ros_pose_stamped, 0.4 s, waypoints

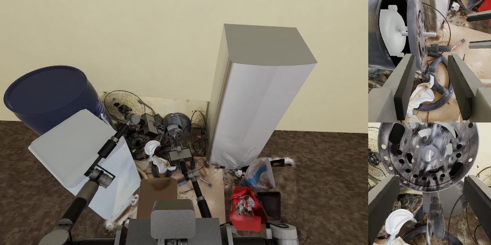R 698 -3 671, 96 21 -21, 21 -98 -1, 46. L 743 100 774, 23 -61 -76, -96 -26 -8, 24. Camera -67 -16 1856, 63 -3 -77, -2 -100 2
right_pose: {position: {x: 0.6976, y: -0.0032, z: 0.6714}, orientation: {x: -0.773, y: -0.079, z: -0.625, w: 0.072}}
right_gripper: {position: 0.0458}
left_pose: {position: {x: 0.7433, y: 0.1003, z: 0.7735}, orientation: {x: 0.737, y: -0.582, z: 0.294, w: 0.179}}
left_gripper: {position: 0.0236}

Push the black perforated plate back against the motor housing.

right_pose: {position: {x: 0.7127, y: 0.0033, z: 0.6668}, orientation: {x: -0.782, y: -0.069, z: -0.616, w: 0.063}}
right_gripper: {position: 0.0403}
left_pose: {position: {x: 0.7337, y: 0.1090, z: 0.7824}, orientation: {x: 0.738, y: -0.583, z: 0.291, w: 0.178}}
left_gripper: {position: 0.0241}
